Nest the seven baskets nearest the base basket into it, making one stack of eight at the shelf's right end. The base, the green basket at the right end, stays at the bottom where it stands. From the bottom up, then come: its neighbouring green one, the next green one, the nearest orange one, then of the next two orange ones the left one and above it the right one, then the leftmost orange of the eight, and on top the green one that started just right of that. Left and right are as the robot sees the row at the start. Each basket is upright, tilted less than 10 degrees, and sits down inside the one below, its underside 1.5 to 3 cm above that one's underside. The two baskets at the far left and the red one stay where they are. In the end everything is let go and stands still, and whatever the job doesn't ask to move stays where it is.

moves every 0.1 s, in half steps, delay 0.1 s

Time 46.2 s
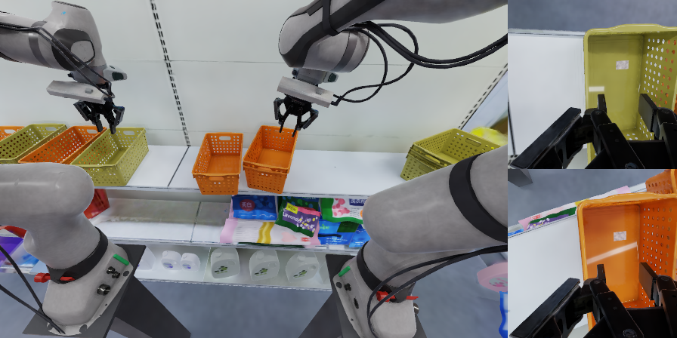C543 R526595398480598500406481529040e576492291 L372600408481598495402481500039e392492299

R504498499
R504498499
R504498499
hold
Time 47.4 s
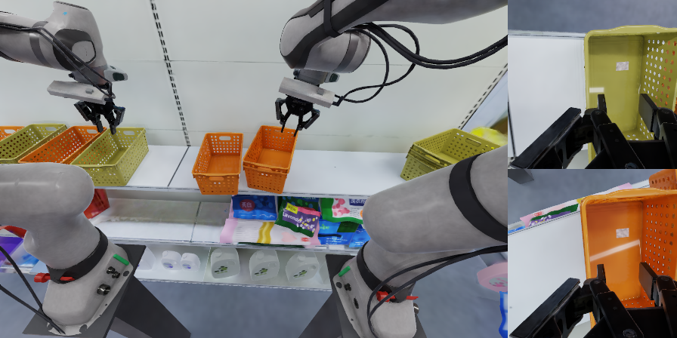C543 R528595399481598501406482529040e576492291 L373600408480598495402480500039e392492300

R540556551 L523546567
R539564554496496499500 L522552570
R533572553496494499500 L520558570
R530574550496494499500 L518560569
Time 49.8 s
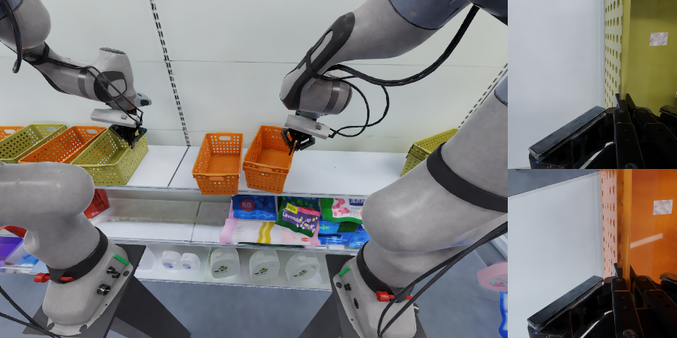C543 R535626411481598501405482527006e572492319 L376628423480598494402480500004e389493332

R498510499 L501514498
R498510499 L503514497
R498510499 L503514497
R498510499 L503514497
R496488491 L502492494
R497468482 L503470490
R516440471498502499495 L502426484
R539412463496506499495 L503382476
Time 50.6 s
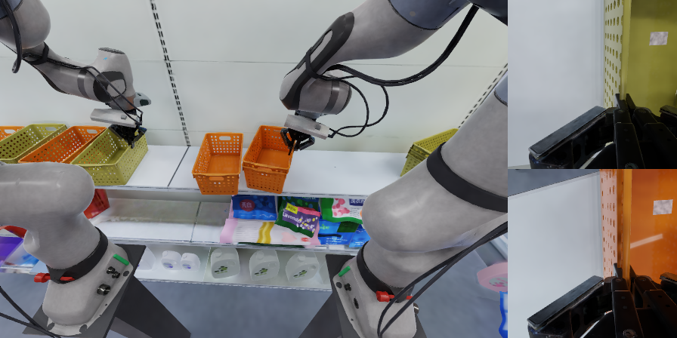C543 R534626411481598500405482526006e572492318 L375628424480598495402480499003e389493331

R578384459498512499495 L504340472
R573392468502512499495 L509358475
R598384467505514497495 L511350470502504494497
R615386461505516495495 L496368463500504494497
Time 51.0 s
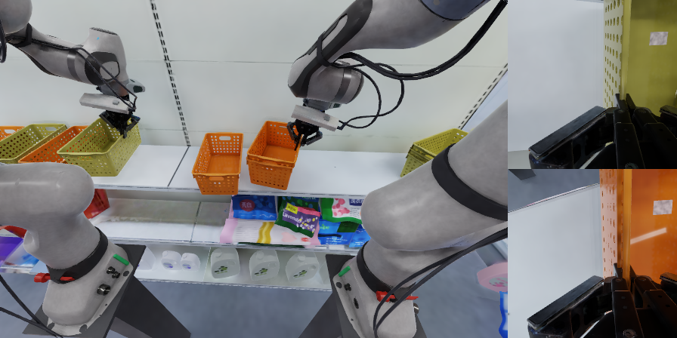C543 R539619408480598498406482530006e574491312 L374615423478597494403478498003e390491324

R636384459504518495495 L480374461498506493497
R610406464504516495495 L486406469498506491497
R597414465504514495495 L485430473498506491497
R586422466504514495495 L486448475498506491497
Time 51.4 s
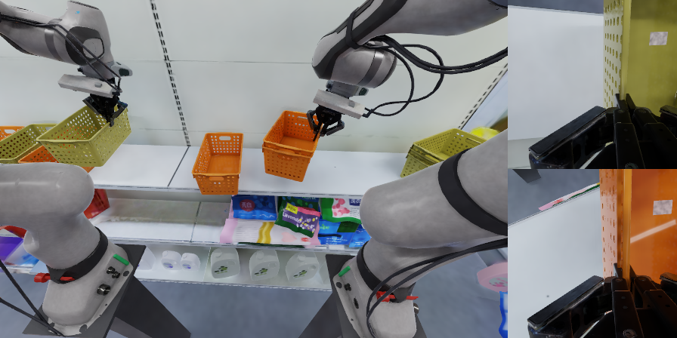C543 R555606406480598500409481538006e576491298 L369599420477597495403477498003e391491312

R591424465504514495495 L482456474498506491497
R577434470504512495495 L487460478498506493497
R581428469504514495495 L483460479498506493497
R584424467504516495495 L479460478498506493497
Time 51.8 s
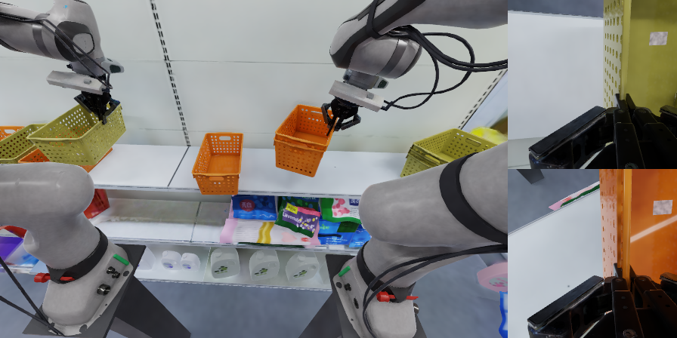C543 R564600404480598501411482542006e577492291 L365597418478597495402478499003e390491310

R593416466502518494495 L471460477500506494497
R579424470502516494495 L477460479499506496497
R579420470502516494495 L475462478499508496497
R581420469502518492495 L473464478499508496497
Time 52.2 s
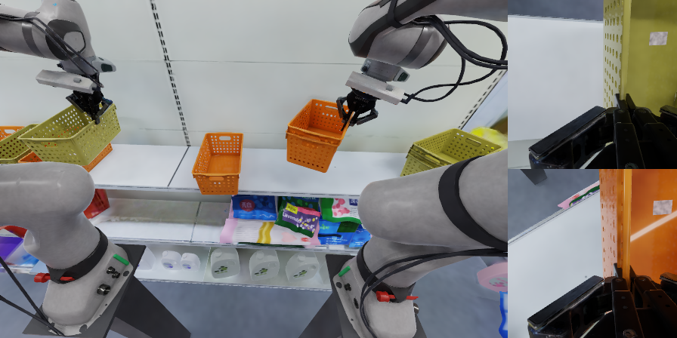C543 R574593402481598503414482548006e577493285 L359596417479598494402479500004e390491309

R590414467502520492495 L467464478499508496497
R577424470502518494495 L472466480501508498497
R578422468502520494495 L466464480501508498497
R582420467502522494495 L459464482501510498497
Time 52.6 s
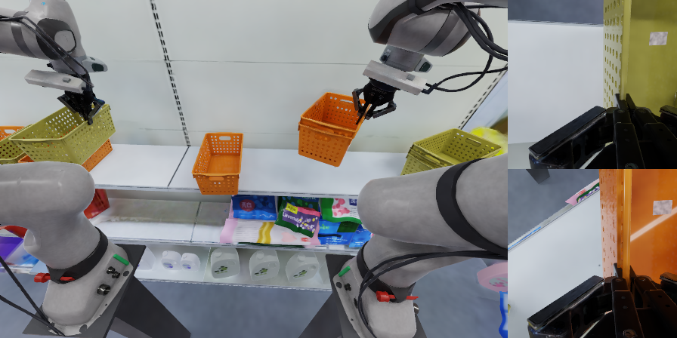C543 R584586400481598504417482553006e576494282 L354596415480598494402480500004e389491309

R576426467500522494495 L461466483501510498497
R580426466500522494495 L451466482502510499497
R580428466500522494495 L442466484502510501497
R584432465500524494495 L434466484502510501497
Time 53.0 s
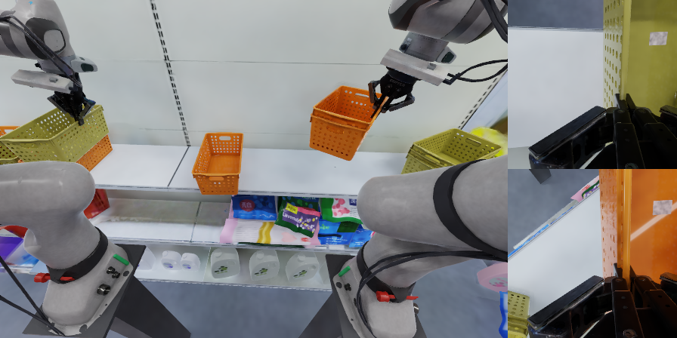C543 R593580399482598505421482559006e575494280 L347596414481598494402481502004e388491308

R589436465500524494495 L430466485502510499497
R591442465500524494495 L429468486502510499497
R591448465500524494495 L428470488502510499497
R593454466500524494495 L428472490502510501497
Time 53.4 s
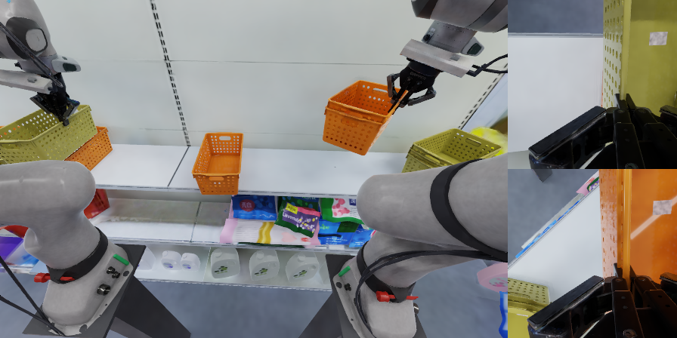C543 R604575397483598507426482565006e575495280 L336594411481598494402481504004e387491308

R592460468498524493495 L427474492502510501497
R593468470497522495495 L435476496500510500497
R595474472495522495495 L440478500500508500497
R604482477495522495495 L461480506500508500497
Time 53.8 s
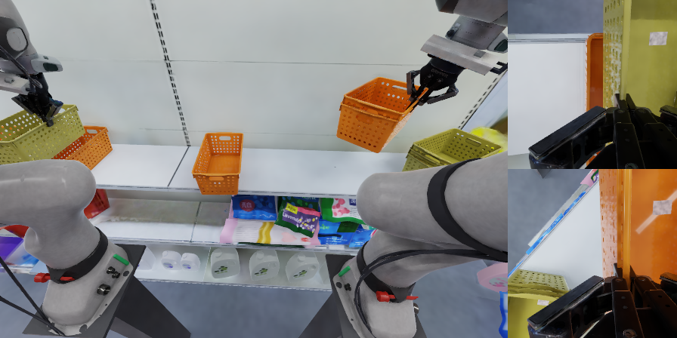C543 R615572395484598510432482571006e575494280 L325593408480598495402481505004e386491308

R612488479495524495495 L477480508500506500496
R619492483495524495495 L491480510500506500497
R597490486495518495495 L497480510500508500497
R599492488496518493495 L498480508500508500497
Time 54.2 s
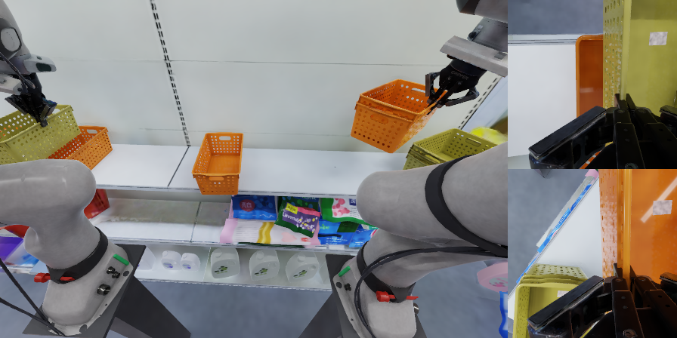C543 R628573393485598510439482577006e577493284 L322593408480598495402481505004e385491309

R603492489498516493495 L498480508500508500497
R613492488498518491495 L500482506
R597488486498514493495 L501486502
R602490485498514493495 L504492499
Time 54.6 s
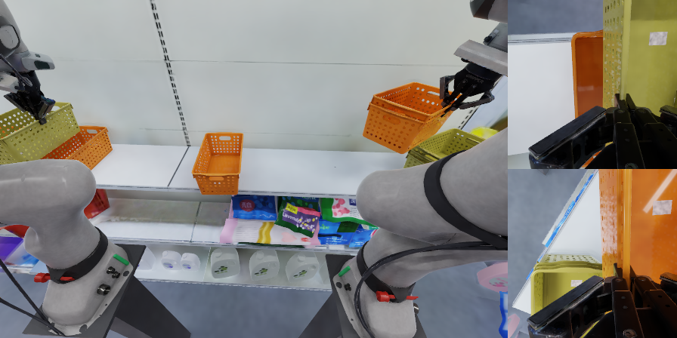C543 R639576394486598511445483582006e579492289 L321592409480598497402480508004e385491309

R604490485498514493495 L507496496
R614492486498514493495 L507498496
R595488487498512493495 L507500496
R594488489497512495495 L505500497
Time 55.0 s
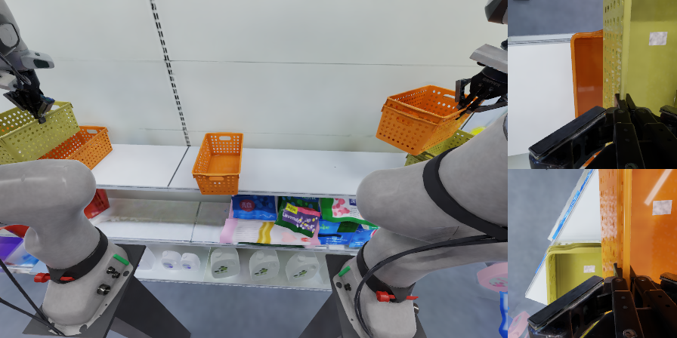C543 R650577393488599511449484584006e582491295 L321591409480598496402480509004e386491309

R586486491499510496495
R581484491501510496495
R575484490501510496495
R565482491502508499495
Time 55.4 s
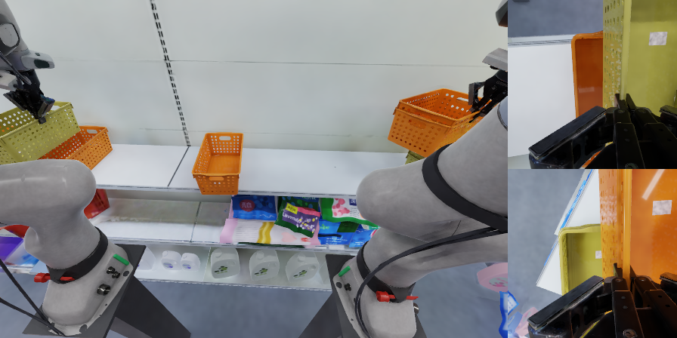C543 R662580393490599510452486587006e586491302 L321591409480598496402480509004e386491309

R554480492502508499495 L504500499
R539476494502506499495
R535476493502506499495
R531474494
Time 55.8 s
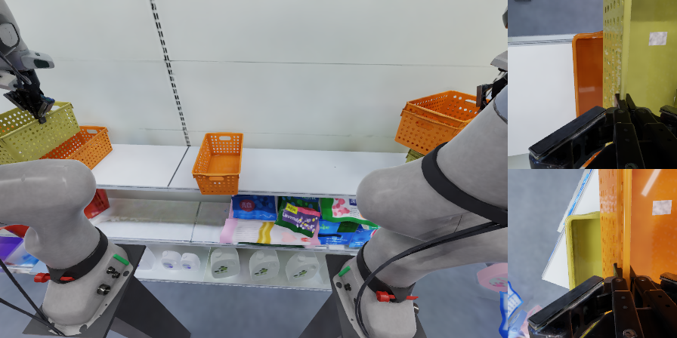C543 R668581393491599510454487588006e588491306 L321591409480598496402481509004e386491309

R533474493
R536476491
R536476489
R532476490
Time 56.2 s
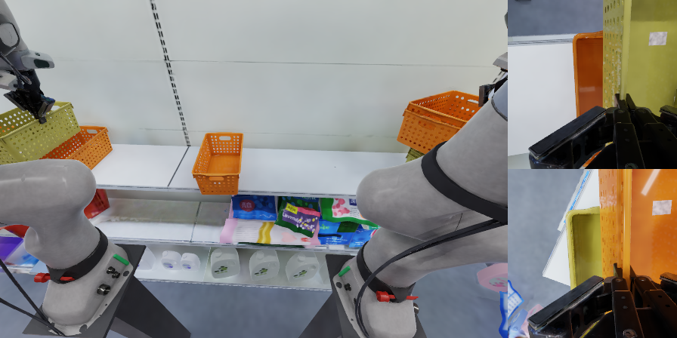C543 R670581393491599510454487588006e589492308 L321591409480598496402481509004e386491309

R527474491
R521474491
R517472490
R515472490
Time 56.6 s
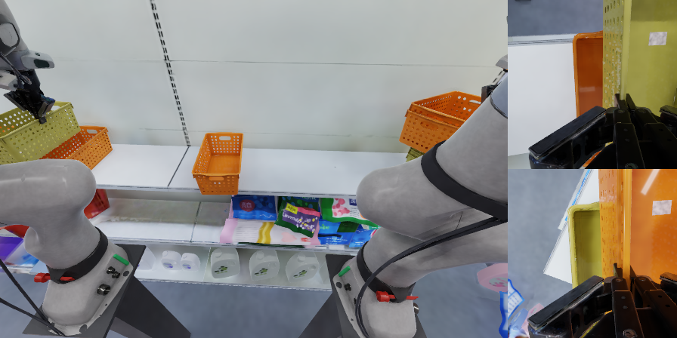C543 R672581393491599510454487588006e589492309 L321591409480598496402481509004e386491309

R513472489
R513472489
R511474489
R503480490
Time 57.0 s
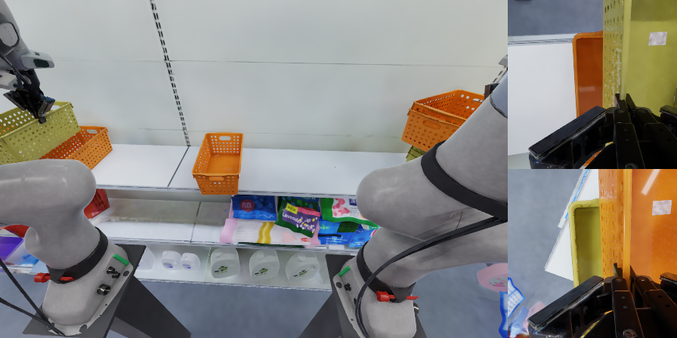C543 R674580393492599511455487588006e590492309 L321591409480598496402481508004e386491309

R494488492
R489494495
R489496495
R490496497
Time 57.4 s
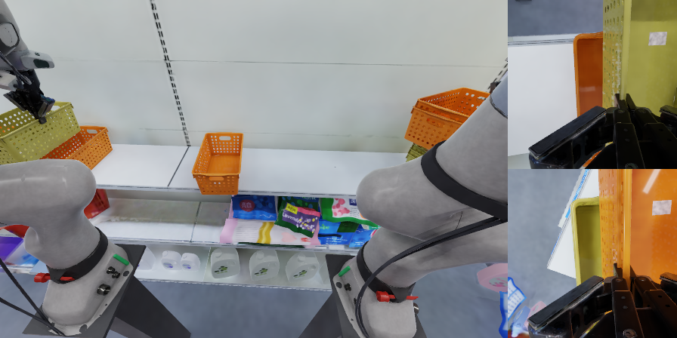C543 R675578392492599511456486589006e590492309 L321591409480598496402481509004e386491309

R492498498
R494498498
R494502498
R496504499
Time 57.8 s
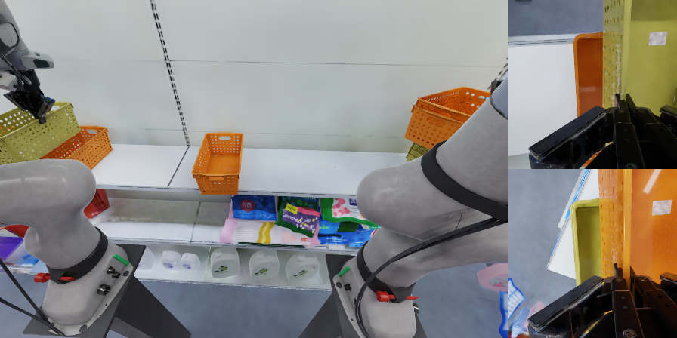C543 R675577392491599511456486589006e589492308 L321591409480598496402481509004e386491309

R496504499
R498504501
hold
hold
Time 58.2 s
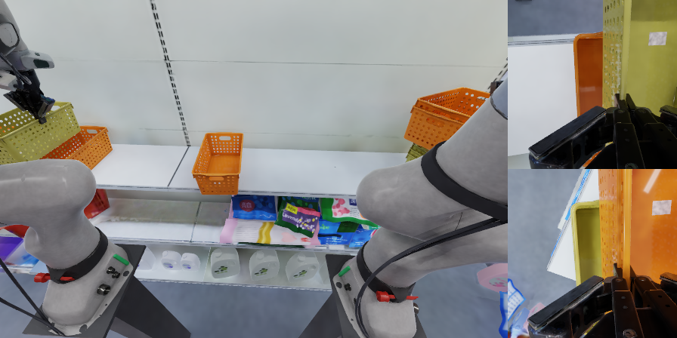C543 R674578391491599511456486589006e589492308 L321591409480598496402481509004e386491309

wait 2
R522500504 L507500521
R543500504 L516500540
R567502504502502501495 L525502561
R590504506 L528504578
R606516509 L527516589
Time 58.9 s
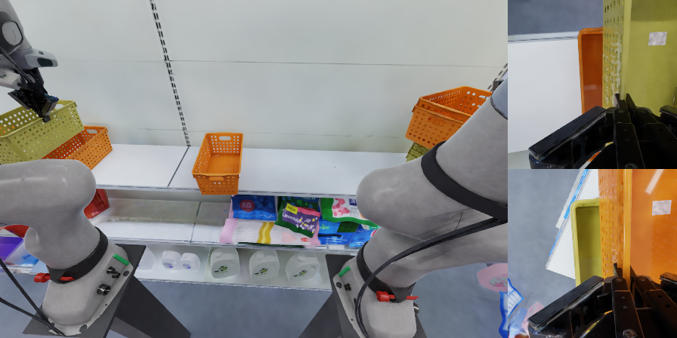C543 R675577391491599512456485588006e590492308 L324590410481598497402481510004e386491309

R609528510 L524528594
R597548510493502502495 L516550583
R583564509493500502495 L509566573499496502497
R560578506493500502495 L502582552
